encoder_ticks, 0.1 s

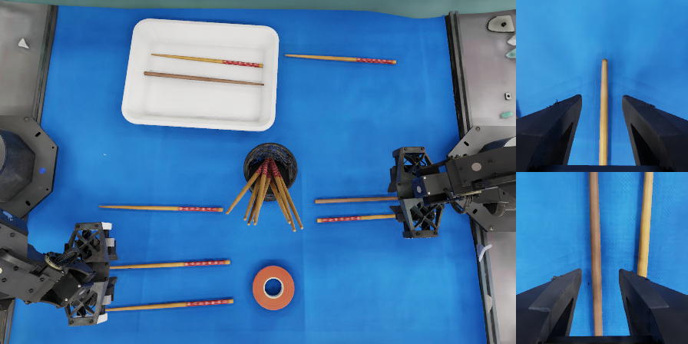R joints 11 -9 60 2 37 -173, -41 -266 24, -1 2 -100, -100 -6 0, 25. L joints -40 3 45 0 40 136, -177 252 24, -2 -1 -100, 100 6 -2, 27. Camera -133 2 665, 21 -1 -98, 2 -100 2
2178,1943,2735,2067,2471,83,25,1592,2081,2564,2053,2501,3600,27

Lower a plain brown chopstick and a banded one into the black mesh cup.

2175,1964,2743,2068,2456,75,26,1591,2096,2572,2055,2488,3599,29
